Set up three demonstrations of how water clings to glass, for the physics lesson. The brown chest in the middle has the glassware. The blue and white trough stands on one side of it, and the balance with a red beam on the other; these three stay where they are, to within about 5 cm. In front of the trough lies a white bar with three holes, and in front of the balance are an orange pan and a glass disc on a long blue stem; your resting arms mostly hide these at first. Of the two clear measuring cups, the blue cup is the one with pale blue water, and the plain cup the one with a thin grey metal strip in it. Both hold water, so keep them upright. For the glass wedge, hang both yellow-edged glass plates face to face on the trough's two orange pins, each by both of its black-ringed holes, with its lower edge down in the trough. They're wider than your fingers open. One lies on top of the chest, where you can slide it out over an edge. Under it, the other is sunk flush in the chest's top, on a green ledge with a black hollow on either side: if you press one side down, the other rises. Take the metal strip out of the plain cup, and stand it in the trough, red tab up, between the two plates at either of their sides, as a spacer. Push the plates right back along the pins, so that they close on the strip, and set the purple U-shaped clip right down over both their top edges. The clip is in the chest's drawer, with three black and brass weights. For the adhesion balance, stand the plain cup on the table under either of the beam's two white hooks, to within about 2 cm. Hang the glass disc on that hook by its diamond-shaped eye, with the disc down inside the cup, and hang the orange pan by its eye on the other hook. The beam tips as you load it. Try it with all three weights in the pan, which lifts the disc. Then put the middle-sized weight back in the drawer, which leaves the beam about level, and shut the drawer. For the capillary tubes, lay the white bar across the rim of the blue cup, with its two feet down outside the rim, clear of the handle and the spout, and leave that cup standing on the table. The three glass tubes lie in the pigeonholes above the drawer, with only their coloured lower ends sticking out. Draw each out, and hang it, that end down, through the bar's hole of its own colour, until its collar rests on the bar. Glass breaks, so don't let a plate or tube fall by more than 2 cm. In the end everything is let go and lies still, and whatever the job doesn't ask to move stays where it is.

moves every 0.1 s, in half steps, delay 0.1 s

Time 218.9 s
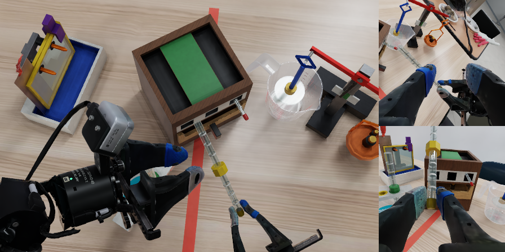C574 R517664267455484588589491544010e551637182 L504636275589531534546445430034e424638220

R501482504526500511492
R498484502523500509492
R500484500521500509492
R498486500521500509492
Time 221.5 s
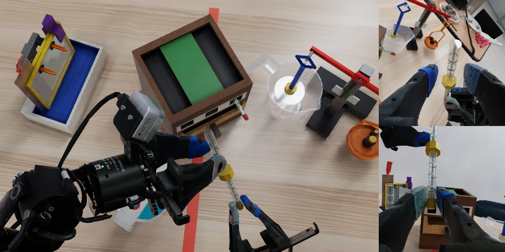C574 R516659267458455579590488541010e546642191 L511640278589531533546445430029e432643223

L502498502
L500496502
hold
L500498502502498500471
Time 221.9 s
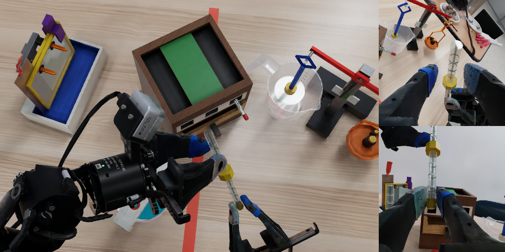C574 R516659267458455579590488541010e546642191 L511640279589531534546445430029e432643224

L500498500500500500471
L502500498500500500485
L500500500500500500492
L500500500500500500492
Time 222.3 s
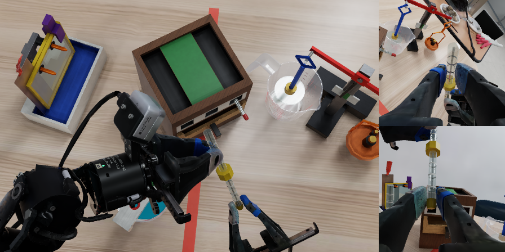C574 R516659267458455579590488541011e546642191 L512640279589531534546446430010e432643224

L500500500500500500492
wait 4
R500498500500500500517
R500498500500500500517
R500502502498500500513
hold
hold
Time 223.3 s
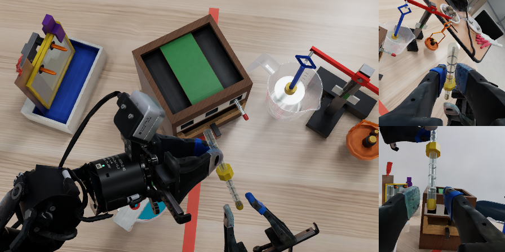C574 R516658267458455579590488541025e546642191 L512640279589531534546445430009e432643224

hold
hold
hold
hold
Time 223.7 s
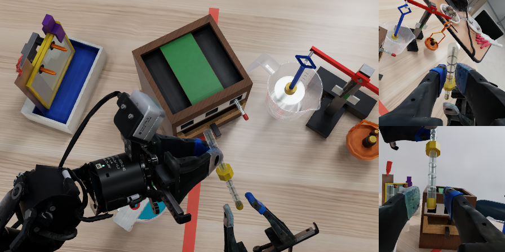C574 R516659267458456579590488541025e547642190 L512640279589531534546445430009e432642225

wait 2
R506510503492500497500 L485488524
R515522504483500492500 L470474546502500502492
R514516500487500496500 L472476546504496501492
R514514514483502494500 L462500505513498508492
R510516529475502491500 L450520472522500515492
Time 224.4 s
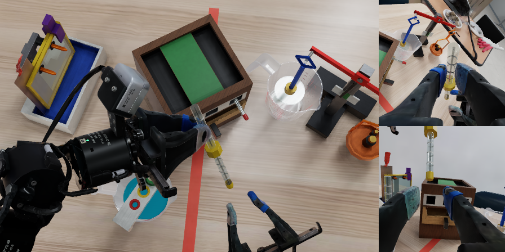C574 R518663270457469585590490543025e549641189 L505638283587532536548451427009e428640225

R511508525481500492500 L454520472520500515492
R509510525481500492500 L458516469520500513492
R510518531474500489500 L449518466526500517492
R509508525481500492500 L460520471518500514492
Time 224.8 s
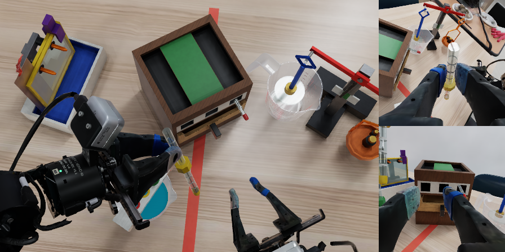C574 R519666275455485588589491544025e551640189 L496641278584535542553467422009e422636216

R512508527481500490500 L464516475520500513492
R511518535472500490500 L458518473528500516492
R513516541470500488500 L458524475529500520492
R514512545470500488500 L466522484529498520492
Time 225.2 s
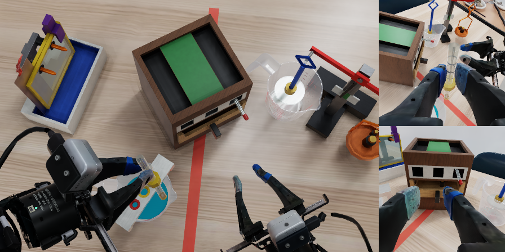C574 R521670281455506589589494545025e553639190 L488646274579537549556488418009e417630205

R514512545470500488500 L479530497520498513492
R514512543472500488500 L492542503509500505492
R510502529485500492500 L497532504
R510502527487500494500 L500512502
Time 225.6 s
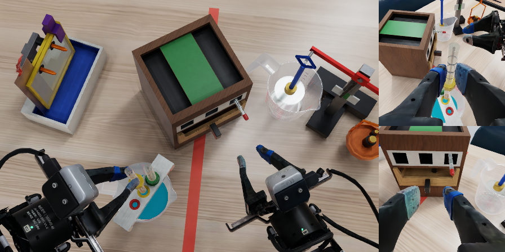C574 R523673289457526586589496546025e555640195 L485653274576538553557500418009e418628201

R509512525481500492500 Le489492510
R510506529483500492500 Le487492510
R504500518491498495500
R504498516494500497500
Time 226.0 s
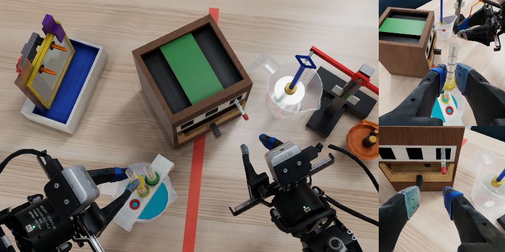C574 R525676293458540582589497546025e555641199 L485652274576537553557500418009e417628201

R504504514490500497500
R504502518492500497500
R504504516491500495500
R504506516489500495500
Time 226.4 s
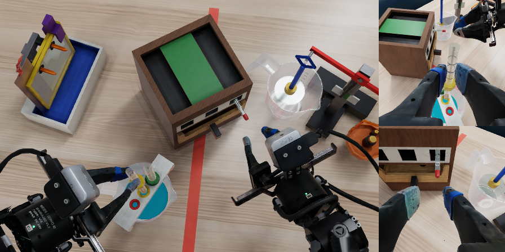C574 R526676296460547579589497546025e556641202 L485652274577536553557500418009e417628201

R502506514490500497500
R499504510494500499500
R499504504
Le493494505
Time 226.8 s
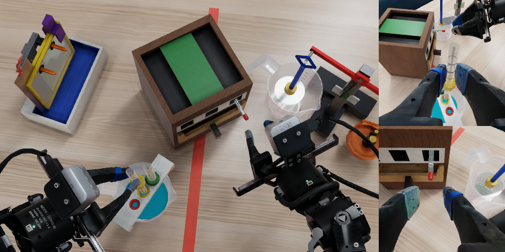C574 R527676297461550577589498546025e556642205 L485652274577536553557500418009e416628202

Le493494505
hold
hold
hold
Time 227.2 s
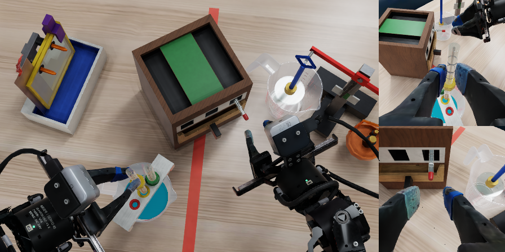C574 R526677297461550577589498546025e556642205 L485652274577536553557500418009e416627202

hold
L498506500
L496514501
L496520501
L498520498
L502520498
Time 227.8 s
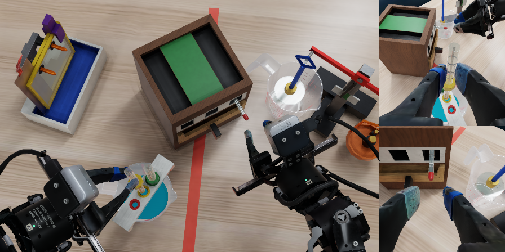C574 R526677297461550577589498546025e556642205 L484655275576536553557500418009e416628202

L502520498
L500530500
L500540500
L500548500
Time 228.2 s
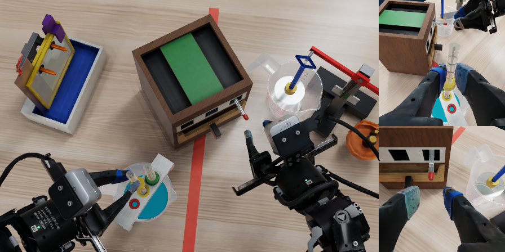C574 R526677297461550577589498546025e556642205 L484660275577536553557501418009e417629202

L500544500e501508510
L500534498e497502510
L500528498
L500524500
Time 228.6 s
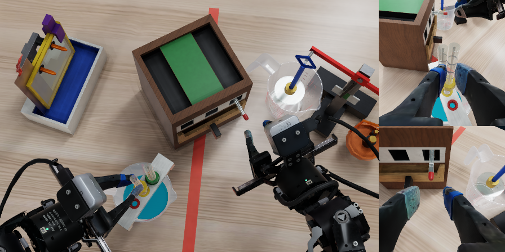C574 R526677297461550577589498546025e556642205 L485667275577536553557500418009e418631204

L500522500
L500518500
L500516500
L500516500
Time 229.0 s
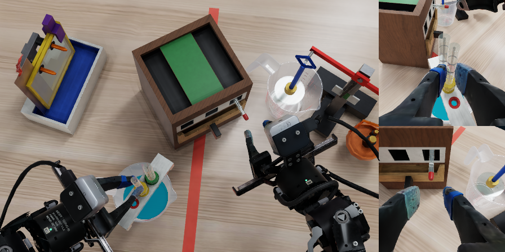C574 R526677297461550577589498546025e556642205 L484671275577536553557500418009e419632204

L500516498
L502514498
L502508498
Le495498507
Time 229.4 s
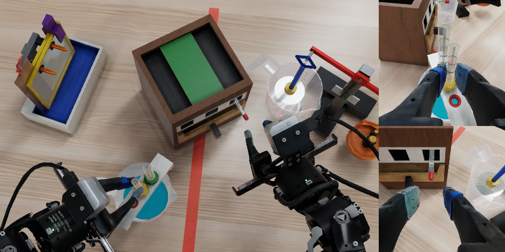C574 R526677297461550577589498546025e556642205 L484674275576537553557500418009e420632205

Le493496507
hold
hold
hold
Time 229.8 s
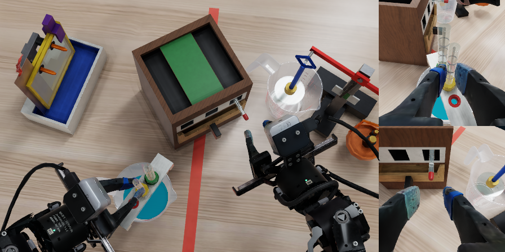C574 R526677297461550577589498546025e556642205 L485674275577536553557500418009e419632205

L500500500500500500514
L500500500500500502510
L500500500500500500508
hold
hold
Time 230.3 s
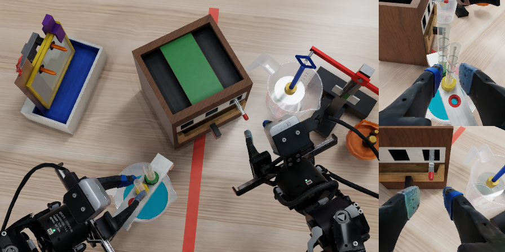C574 R526677298461550577589499546025e555642206 L485673275577536553557500418019e419632205

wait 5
R493504511
R485508522
R483508526
R489508522
R492508519
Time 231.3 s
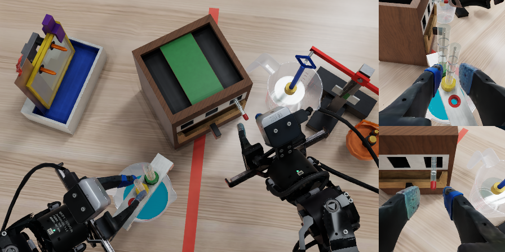C574 R523679302460550577588499547025e553643209 L485673275577536553557500418019e419632205

R496504513
R495502511
R496502513
R494502515
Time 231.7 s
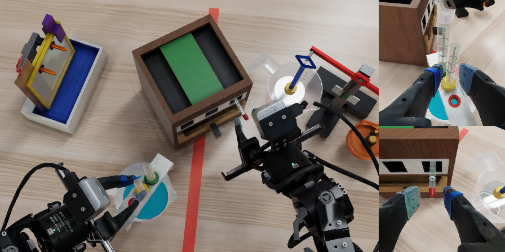C574 R522680304460551576588499547025e552643212 L485673275577536553557500418019e419632205

R494502515
R496502513
R497500508
hold
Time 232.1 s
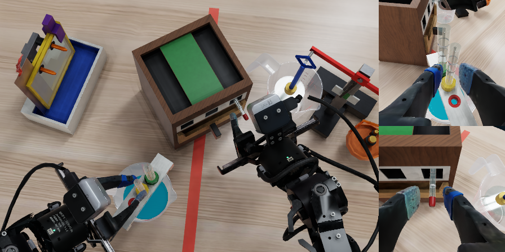C574 R521680306460550577588499547025e551644214 L485673275577536553557500418019e419632205

hold
hold
R500498500502500500475
R500500500502500500475
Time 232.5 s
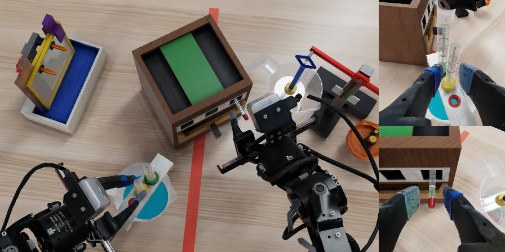C574 R521680306460550577588499547013e551644214 L485673275577536553557500418019e419632205

R500500500500500500488
R502502500500500500495
R502500500500500500495
R502500500500500500495
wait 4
R506500487 L484482488500500500516
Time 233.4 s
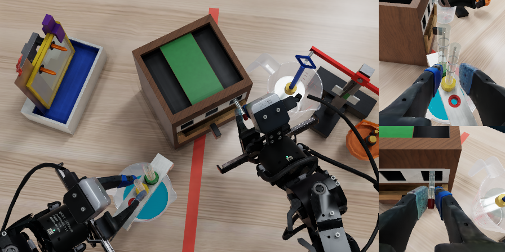C574 R521680306460550577588499547006e551643213 L485673275577536553557500418019e418631205

R513498474 L469466478500500500516
R521498459 L475444481500500500509
R526498454 L488430489
R523498459 L497434494
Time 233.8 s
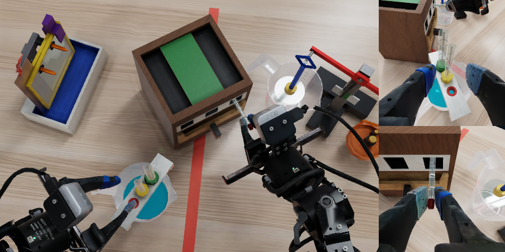C574 R525680299460550577589499547006e554642206 L480662271577536553557499418034e413625203

R526498450 L516444498491502493500
R530498439 L534446501480502487500
R531498443 L537448505482504486500
R529494444 L537454507484502488500
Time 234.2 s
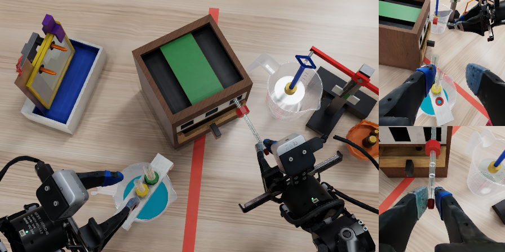C574 R531680288460550577589499546006e559638196 L486653272580537548556483419034e412624206

R530492439 L539462507482502486500
R534498435 L543460504482502484500
R513488448511500505495 L547456508478502483500
R497476460523500509495 L558450508473502479500
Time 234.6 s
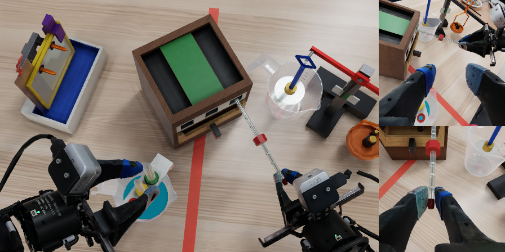C574 R536679278460547578588498547006e562634189 L493647273584536542553466422034e414628211

R491482475519498508495 L541462507484502486500
R488484487521500507495 L541462505484502486500
R479474493530502512495 L549458506473502481500
R483486490519502510495 L541460505484502484500
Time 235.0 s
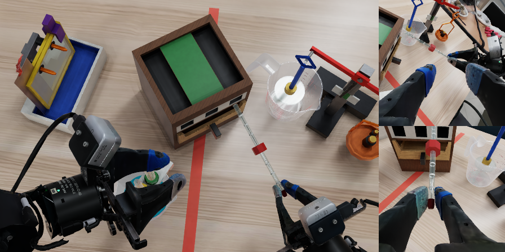C574 R532673274456527586588495547006e560632184 L503638275588531535547447430034e419634218

R478490487521500509495 L516482502495502495500
R476476489532500512495
R468476486534500516495 Le513510490
R470476486536500515495 Le515512490
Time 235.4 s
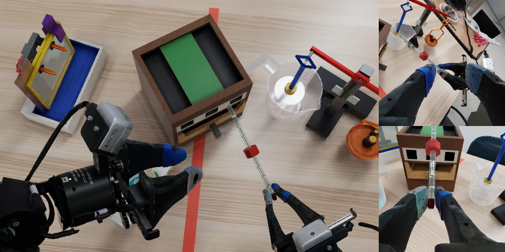C574 R527668272454503589589492546006e556635183 L504637274589531534546445430034e421636221

R470476486534500516495
R470474490536502515495
R472474490534500514495
R475480491528500510495
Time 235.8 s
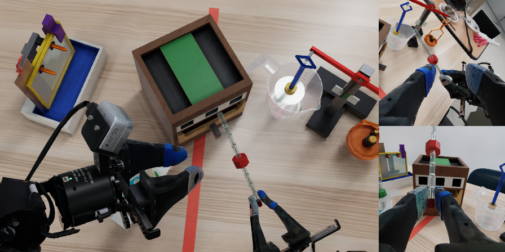C574 R521663269455477586589490544006e551638185 L504636275589531534546445430034e423637220

R483484494521500509495
R488492498513500506495 Le513510490
R492492499510500503495 Le513510490
R490490497513500504495
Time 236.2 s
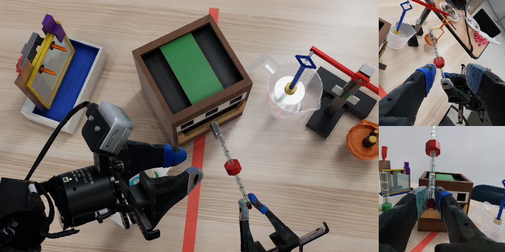C574 R519661268456467584590490543006e548640187 L504636274589531534546445430034e424638220

R487488496515500506495
R485490496513500506495
R487490496513500504495
R490490497512500502495
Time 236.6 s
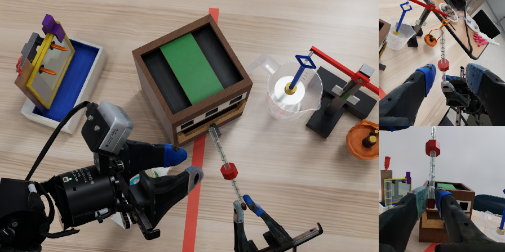C574 R517659267458457580590489542006e546642189 L504636275589531534546445430034e424638219

R494494499506500501495
Le509506493
Le509506493
hold
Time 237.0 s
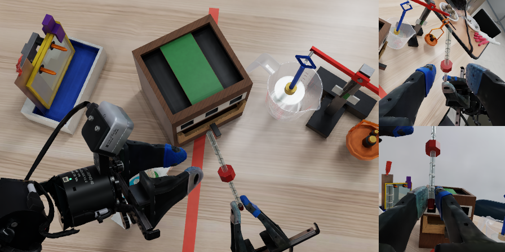C574 R517659267458456579590489541006e545642190 L504636275589531534546445430034e425639219

hold
hold
L513506506500500500494
L522510511500500500494
L524510513
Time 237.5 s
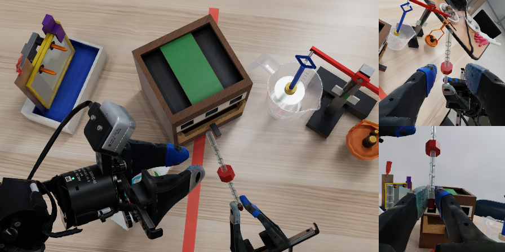C574 R517659267458456579590489541006e545642190 L506637275589531534546445430029e427640220

L513506510
L511506509
L513504508
L515506508
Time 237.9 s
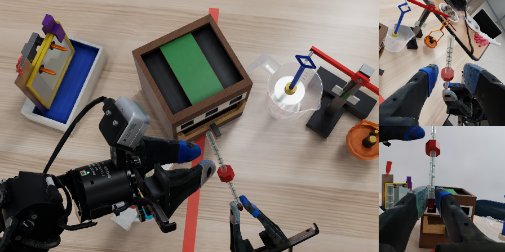C574 R516659267458456579590489541006e545642190 L509638277589531534545445430029e430642222

L513504508
L513504508
L513504508
L509504505
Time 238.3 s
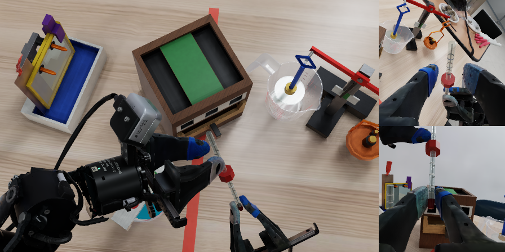C574 R516659267458456579590489541006e545642190 L512639278589531533545445430029e431642223

L504502503
hold
hold
hold
L500500502500498500472
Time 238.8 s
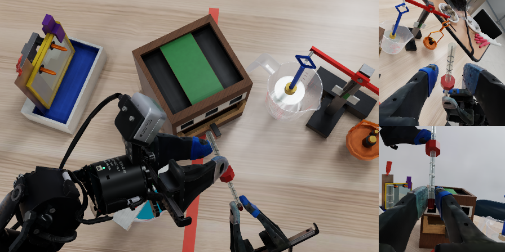C574 R516659267458456579590489541006e545642190 L512639278589531533545445430029e432643224

L500500502500498500472
L500500500500500500485
L500500500500500500495
L500500500500500500495
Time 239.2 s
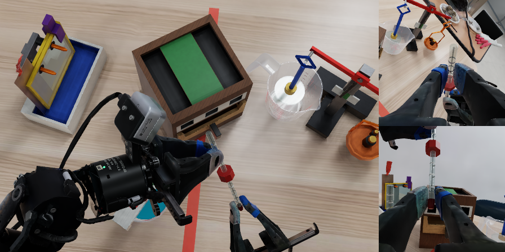C574 R516659267458456579590489541006e545642190 L512639278589531534546445430006e432643224

L500500500500500500495
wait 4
R500500500500500500517
R500500500500500500517
R500500500500500500513
hold
hold
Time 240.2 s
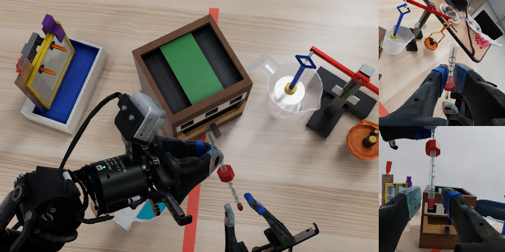C574 R516659267458456579590489541022e546642189 L512639278589531534546445430006e432642225

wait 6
R514510486496502501500 L485486522502500502495
R529518472490502499500 L470474544
R525518474490502497500 L470478544
R532510486483506494500 L460500505513498508495
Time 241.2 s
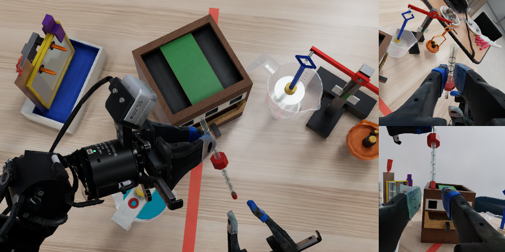C574 R519661263458460582590490541022e547640187 L508636284588531535547446430006e430641225

R536502495477508495500 L448516471520500515495
R533498494481506496500 L451518466518500514495
R532498496479504495500 L453518466518502512495
R534500497475506495500 L448522460520500513495
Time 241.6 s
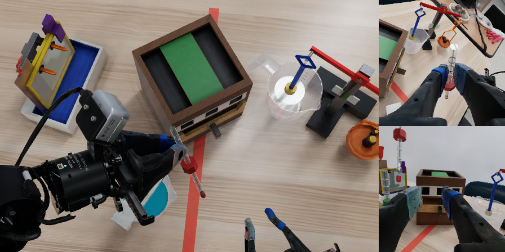C574 R526662263462476589592493537022e551635180 L497640278585534540551462423006e422636216

R532498496479506495500 L453522462518500514495
R531498494477506495500 L455520462520500515495
R536500495475506495500 L451520466524498517495
R530498496481504494500 L462520469518500514495
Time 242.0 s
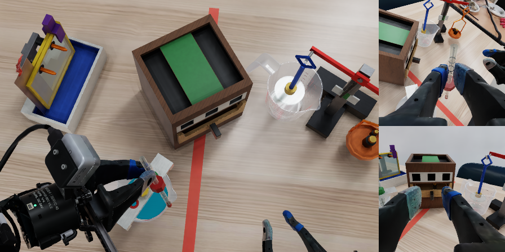C574 R532663262466492594594496534022e554630175 L489644272581536546555478419006e417630205

R530498496479504495500 L465516480518500514495
R532500496477504495500 L468512490522500515495
R530498496479504495500 L475510491520498511495
R522498497483504496500 L485512496511500507495
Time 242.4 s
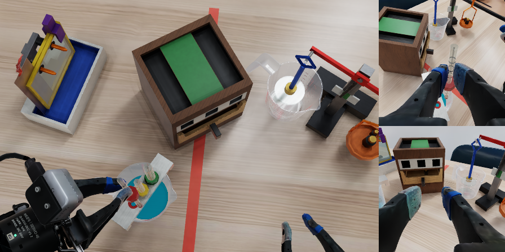C574 R538663261470509595595497531022e558624172 L482647269577537552557496418006e416624197

R518496496488502498500 L494516499e486484504
R516498498490502497500 L496518503502500502495e482484513
R514498498490502497500 L498520498
R512498498492502497500 L498520498500500502495
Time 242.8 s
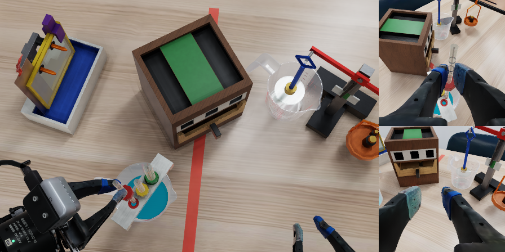C574 R541663261472516594596498529022e560621170 L482650270577536552557499418006e415623196

R514498498492502497500 L496518501503500504495
R512498500492502499500 L498514500
R508498501 L500506500e491492507
Le489490508
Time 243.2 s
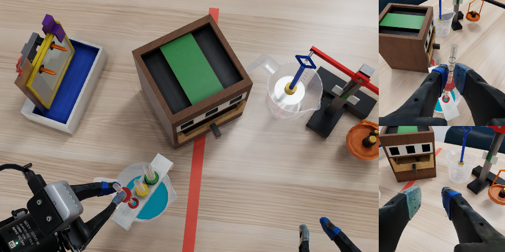C574 R542663261473520594596499528022e561619170 L481652270576537553557500418006e415623197

hold
hold
hold
hold
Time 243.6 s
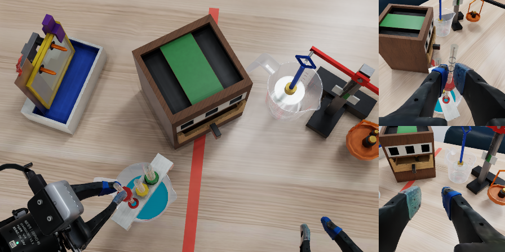C574 R543663261473520594596499528022e561619170 L481652270576537553557501418006e414622197

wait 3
L498508500
L498514498
L498520498
L500518500
